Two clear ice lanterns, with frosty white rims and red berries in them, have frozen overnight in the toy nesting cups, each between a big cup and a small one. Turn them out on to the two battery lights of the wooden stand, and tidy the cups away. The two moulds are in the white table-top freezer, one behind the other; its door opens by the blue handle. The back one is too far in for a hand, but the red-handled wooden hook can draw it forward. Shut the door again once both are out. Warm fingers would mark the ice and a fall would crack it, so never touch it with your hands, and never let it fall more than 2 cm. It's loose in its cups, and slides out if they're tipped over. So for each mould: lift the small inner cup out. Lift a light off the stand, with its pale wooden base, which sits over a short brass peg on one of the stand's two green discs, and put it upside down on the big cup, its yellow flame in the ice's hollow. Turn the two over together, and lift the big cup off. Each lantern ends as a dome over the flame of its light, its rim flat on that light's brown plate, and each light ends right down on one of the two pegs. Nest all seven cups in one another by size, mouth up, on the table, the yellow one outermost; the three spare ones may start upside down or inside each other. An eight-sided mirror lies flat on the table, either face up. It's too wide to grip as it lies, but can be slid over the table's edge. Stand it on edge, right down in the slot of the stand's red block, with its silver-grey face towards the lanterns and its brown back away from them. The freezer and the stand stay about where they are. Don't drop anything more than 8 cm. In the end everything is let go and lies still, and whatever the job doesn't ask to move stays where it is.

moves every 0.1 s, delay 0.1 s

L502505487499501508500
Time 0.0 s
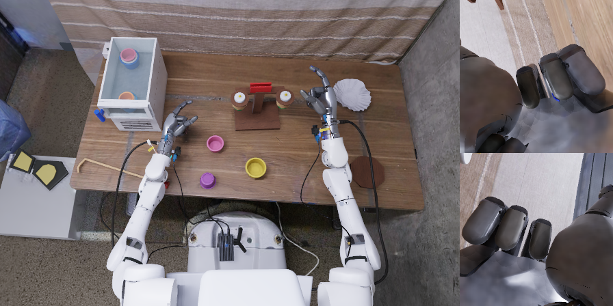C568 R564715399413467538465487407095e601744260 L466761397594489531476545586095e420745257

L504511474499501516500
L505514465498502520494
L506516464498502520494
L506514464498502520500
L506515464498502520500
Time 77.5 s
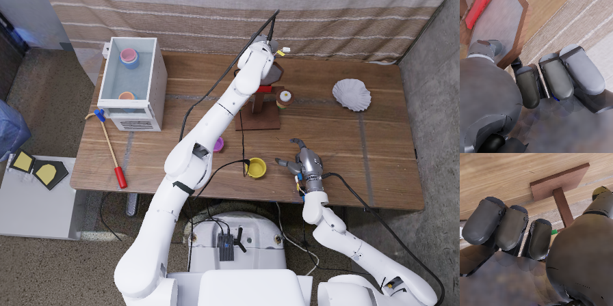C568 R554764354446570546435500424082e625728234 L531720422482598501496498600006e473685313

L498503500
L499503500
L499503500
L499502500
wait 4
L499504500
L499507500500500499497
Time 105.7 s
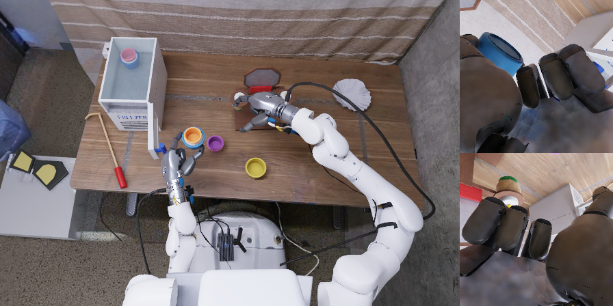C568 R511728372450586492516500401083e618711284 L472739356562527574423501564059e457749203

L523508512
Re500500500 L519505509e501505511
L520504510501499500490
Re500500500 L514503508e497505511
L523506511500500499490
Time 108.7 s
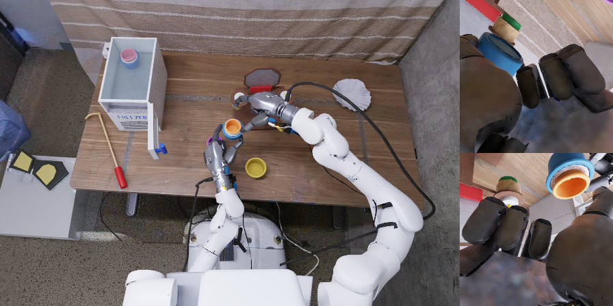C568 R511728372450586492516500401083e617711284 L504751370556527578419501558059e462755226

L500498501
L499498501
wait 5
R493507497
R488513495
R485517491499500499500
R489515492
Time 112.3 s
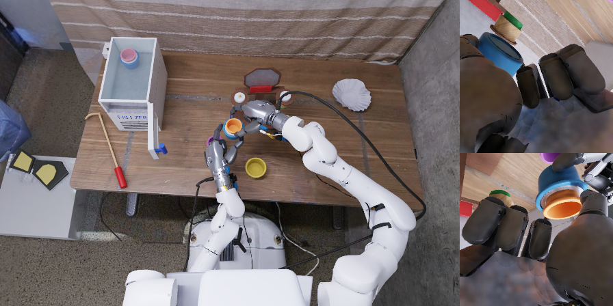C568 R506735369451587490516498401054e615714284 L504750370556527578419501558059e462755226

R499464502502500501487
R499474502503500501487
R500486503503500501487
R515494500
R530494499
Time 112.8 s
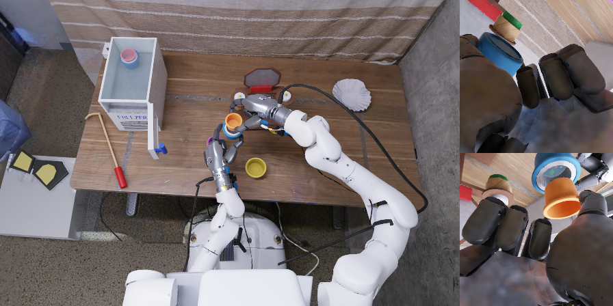C568 R508727369451586491517499401054e617711285 L504750370556527578418501558059e462755226

R539494500
R523494500
R521503500501501499490
R525511498
R533516499e515499476
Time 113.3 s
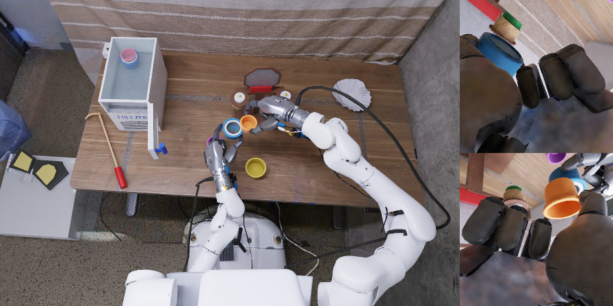C568 R523730367451587491516499401053e625709275 L504750370556527578418501558059e462755226

R530521500501500500490e512502477
R526525501
R525528501
R515517501
R514518501
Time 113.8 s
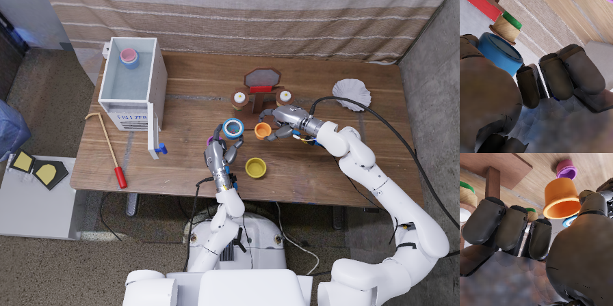C568 R534741366452587490516498401053e629709267 L504750370556527578418501558059e462755226

R515522501502500500490
R521532501
R512521500e499508493
R512522500e498510494
R514523501501499500490
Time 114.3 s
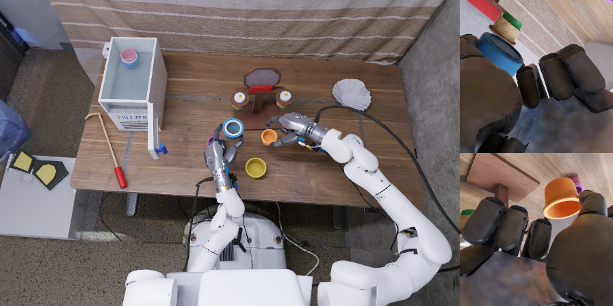C568 R541754366452587491517500401053e630710262 L504750370556527578418501558059e462755226

R519531502
R512520502
R512521501
R514524501
R518533501
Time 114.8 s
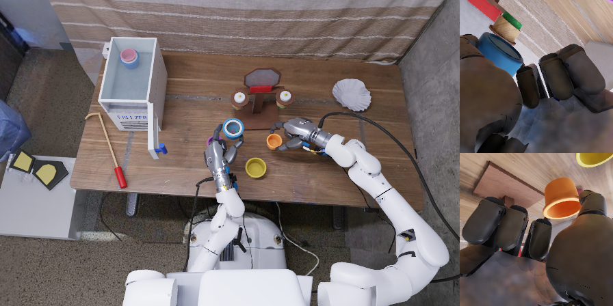C568 R548765366452588491518500402053e629713261 L504750370556527578418501558059e462755226

R511521500e496511497
R512519501e495511497
R517521503
R522526504
R514519502
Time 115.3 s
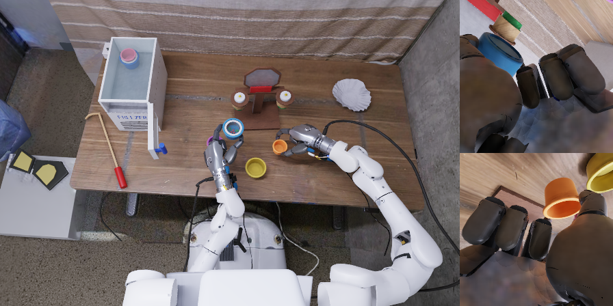C568 R556778366453588491517499402053e628717260 L504750370556527578418501558059e462755226

R511515501
R510512502501500500490
R511512503
R509508503
R507505503
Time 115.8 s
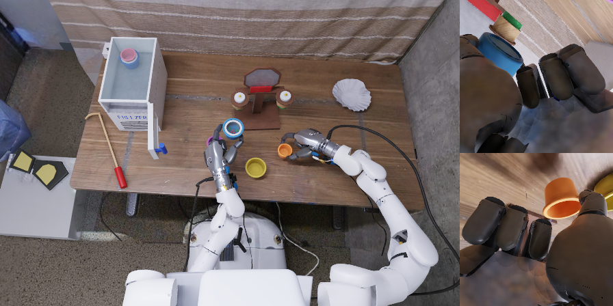C568 R561785366453588491517499402053e627719260 L504750370556527578418501558059e462755226

R506503503
R504502503
R504502503
R504503503
R504503503
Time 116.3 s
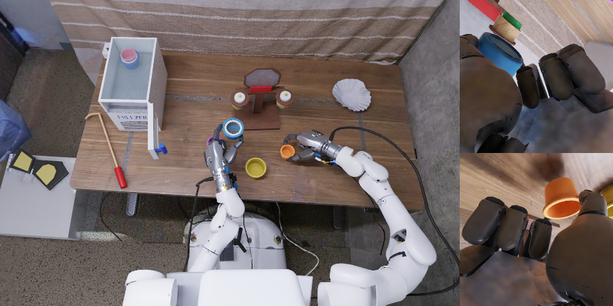C568 R564788366453588491517499402053e626720261 L504750370556527578418501558059e462755226

R502500503
R500498503
R499496503
R499496502
R499496502
R499497502
R499497502
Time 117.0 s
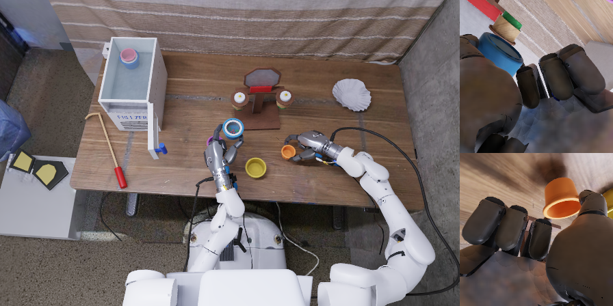C568 R564788367453588491517499401053e626720261 L504750370556527578418501558059e462755226

R499498501
hold
hold
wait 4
R500504500499499499490
R500507499498499499490
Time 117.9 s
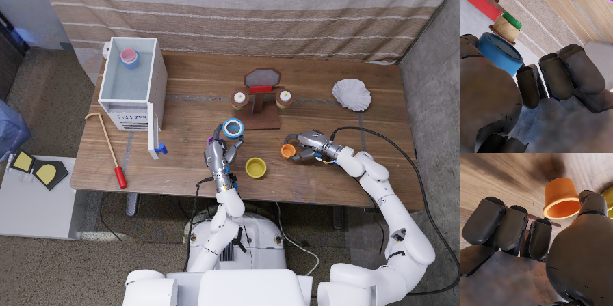C568 R564788367453588491518499402053e626720262 L504750370556527578418501558059e462755226

R499508499
R499508499498500499490
R499506499
R499505500
R499507500
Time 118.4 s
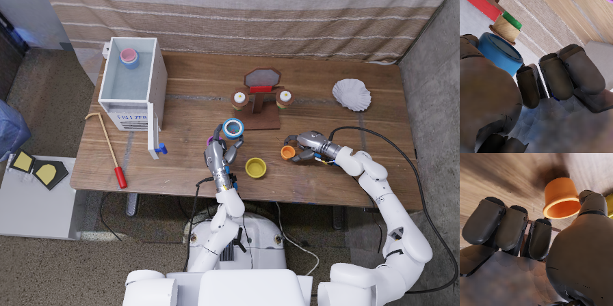C568 R564791367454588489518497402053e625721263 L504750370556527578418501558059e462755226

R499506499499500501522
R499503499499500501522
R499500500500500500513
hold
hold
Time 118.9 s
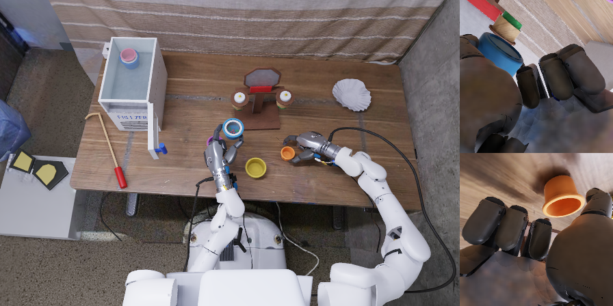C568 R564792367454588489518497402069e624721263 L504750370556527578418501558059e462755226

hold
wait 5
R501486500
R501472501
R491467509502504507500
R480471516503507514500
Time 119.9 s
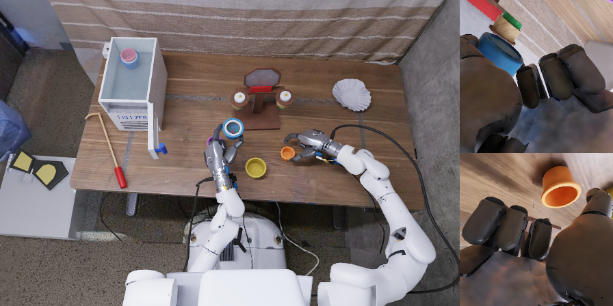C568 R563783369450586491515498401069e625720262 L504750370556527578418501558059e462755226

R475481515502509517500
R474484515502509517500
R473486513503509516505
R471485512503509517505
R471486511502509517500
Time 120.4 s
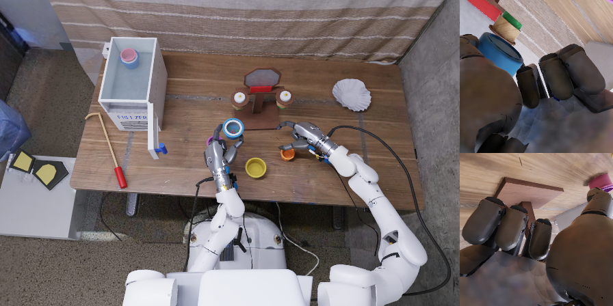C568 R551774377427568505498506400072e621727260 L504750370556527578418501558059e462755226

R472487511502509517500
R472486511503509517500
R472487511503509517500
R473486513502510517505e473526496
R475487514502510517505e470525497
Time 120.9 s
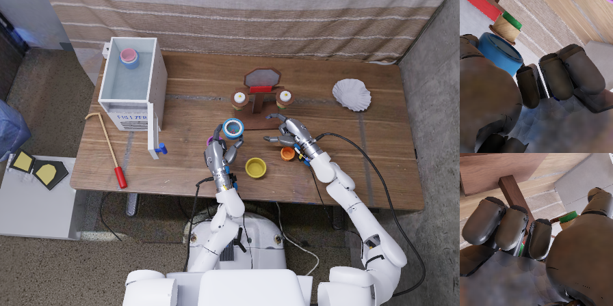C568 R535766384412540524477508403076e610738259 L504750370556527578418501558059e462755226

R478487515502510517500
R480487516502509517500
R481488516502508516500
R484489516502507513500
R489490514502506511500
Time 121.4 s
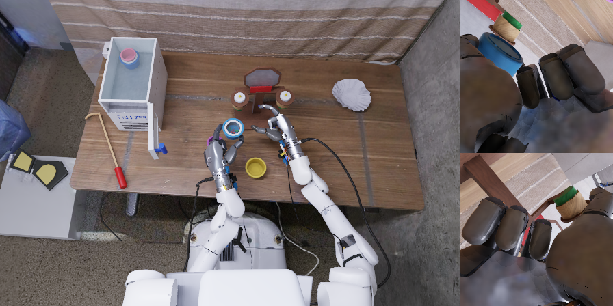C568 R527760392409517538463504407077e597746261 L504750370556527578418501558059e462755226

R494494508501503506500
R492493513501505509500
R489486522502508514500
R489490514502505510500
R497497505501502503500
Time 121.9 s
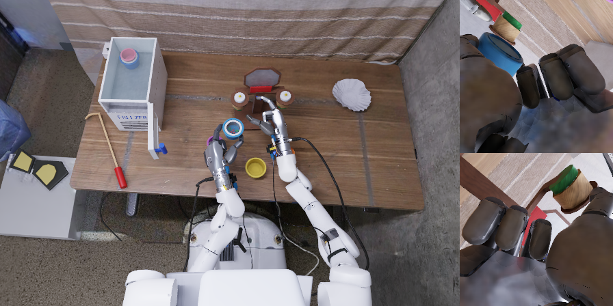C568 R523756398411500547453500411077e586748266 L504750370556527578418501558059e462755226

R502501502
hold
hold
R499498500
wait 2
R489499504
R481499507
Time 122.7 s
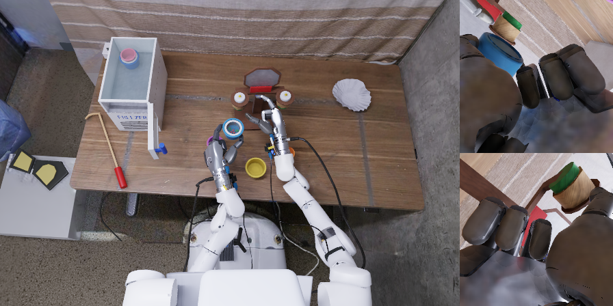C568 R522756399412499547453501412077e583748268 L504750370556527578418501558059e462755226

R481500506499499500500
R486502506
R488502505
R488501504
R491502504
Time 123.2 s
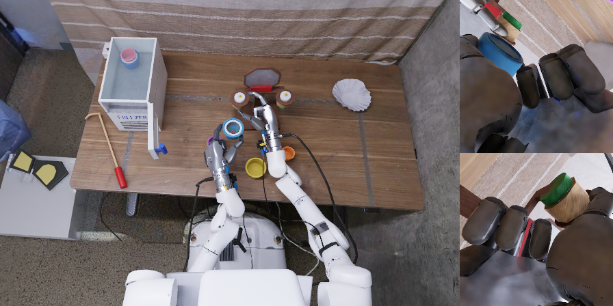C568 R514755402411499547453500411077e578747272 L504750370556527578418501558059e462755226

R493502503
R494502503
R494502503
R493501503
R495501502
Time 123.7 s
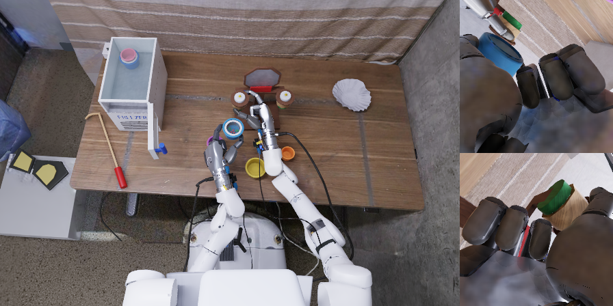C568 R511755404412499547453500412077e576747274 L504750370556527578418501558059e462755226

R497501501
hold
R500501500500500500460
R500501500500500500460
R500501500500500500483
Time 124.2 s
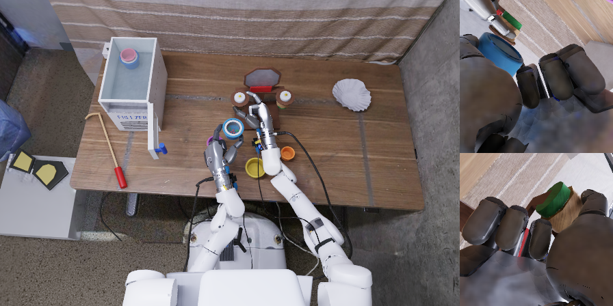C568 R510755404412499547453500412056e575746274 L504750370556527578418501558059e462755226

R500502500499500499484
R500501500499500499484
hold
hold
hold
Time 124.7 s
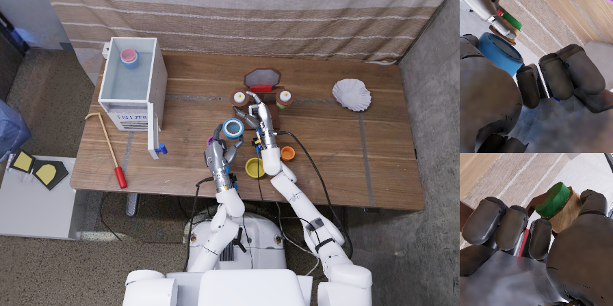C568 R510755404411500546454500411056e576747274 L504750370556527578418501558059e461755226

hold
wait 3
R500495500 L491507499502499508490
R500490500 L482513498503499516490
R500484500 L479514499503498520490
R500481500 L480510500504498520490
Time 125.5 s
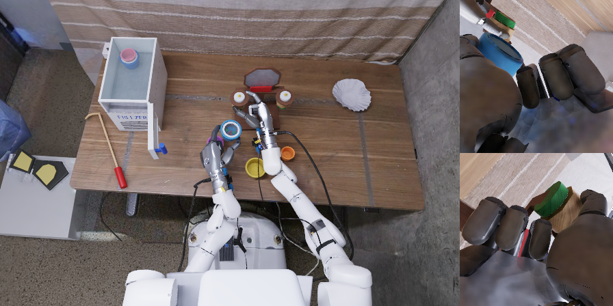C568 R510752404411501547453499411056e579747271 L498754370548534581419481556059e457755227

R510479495 L486504501504498520490
R520478490501500500490 L488502503503498520490e491500502
R523483487503501492490 L494498503504498520490e496500503
R519487484504500484490 L496499504503498519490
R516489484504500482490 L502498503503498519490
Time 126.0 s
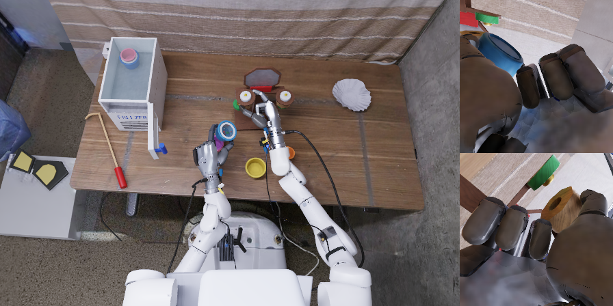C568 R518748399412512547454506412056e588747266 L494754371533542585429452551059e452756229

R514489484504500482490 L507496503503499520490
R512491485504500482490 L513497502503499520490
R512492487504500482490 L516498501503498519490
R511493489504501481490 L512500500502499511490
R511493489504501481490 L505501500501500503490
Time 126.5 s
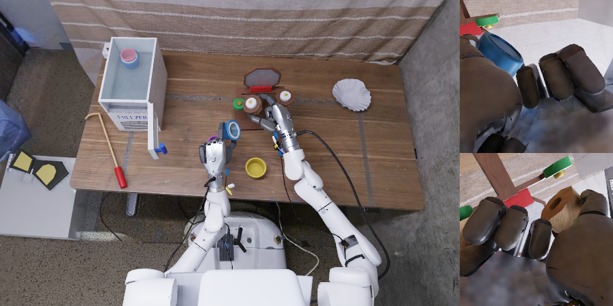C568 R525746392422539549458526413056e603743260 L499753371517545588446430546059e450756233

R509494489504500482490
R509495491504500482490
R508496492503501482490e513492496
R506497492503501482490e511492497
R505497492503501482490
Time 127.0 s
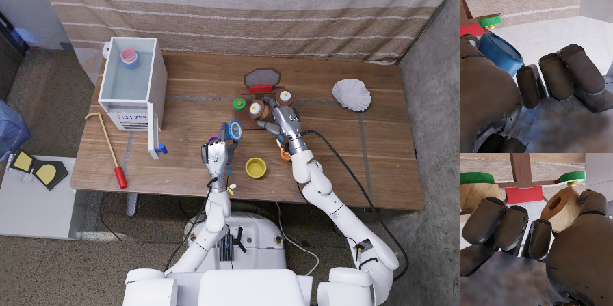C568 R531747388443563553470544415056e612738258 L499753371517544588446430546059e450756233

R505498493503501481490
R502497493502502482490
R501497494502503482490
R499498493502502482490
R499499493502502482490
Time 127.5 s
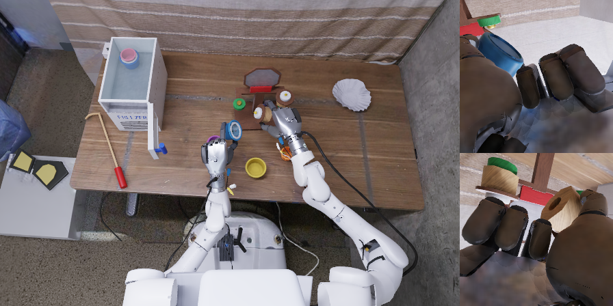C568 R534748385468576556482553417056e615734259 L499753371517544588446430546059e450756233

R498499494502503482490
R496500494502503482490 Le504500496
R495501493501502482490 Le505500496
R494501493500502483490
R493500494500503482490
